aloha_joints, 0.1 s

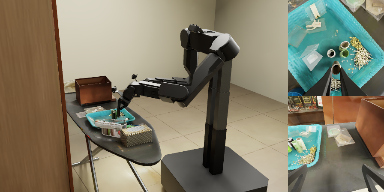R joints 3 5 -2 -104 -6 -1 32, 449 -239 107, 93 -2 -36, -3 -100 -2, 99. L joints 47 -4 -59 65 42 14 -59, 556 -55 85, 42 -31 -85, -56 -83 2, 15. Camera 1033 1686 823, -32 -88 -34, -94 34 0
[0.822, -0.066, -1.025, 1.135, 0.726, 0.251, -1.035, 0.15, 0.057, 0.080, -0.038, -1.818, -0.098, -0.015, 0.556, 0.99]

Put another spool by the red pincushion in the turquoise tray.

[0.829, -0.056, -1.033, 1.097, 0.733, 0.224, -1.029, 0.10, 0.057, 0.080, -0.038, -1.818, -0.098, -0.015, 0.556, 0.99]
